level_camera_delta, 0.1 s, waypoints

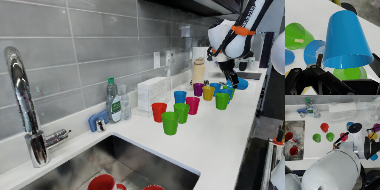R 477 228 828, 46 85 25, -3 29 -96, 78. Camera 375, -1 31 95, 100 4 0

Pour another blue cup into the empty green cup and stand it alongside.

R480514508508500450459
